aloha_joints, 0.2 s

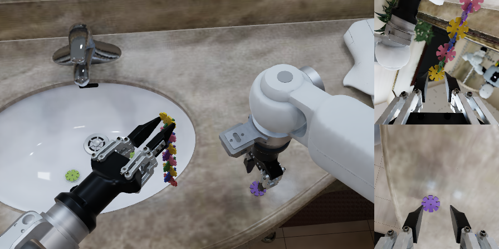R joints 3 50 -47 82 -18 -14 -78, 518 -202 31, 4 2 -100, 92 38 4, 43. L joints 14 -34 52 -117 107 20 15, 503 -31 279, 71 -70 0, 65 66 -39, 31. Camera 82 -33 963, 52 -4 -85, -8 -100 0
[0.237, -0.600, 0.909, -2.044, 1.872, 0.342, 0.253, 0.30, 0.047, 0.874, -0.814, 1.428, -0.307, -0.252, -1.366, 0.42]

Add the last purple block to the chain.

[0.244, -0.601, 0.902, -2.044, 1.873, 0.340, 0.253, 0.17, 0.079, 0.877, -0.886, 1.398, -0.266, -0.246, -1.353, 0.43]
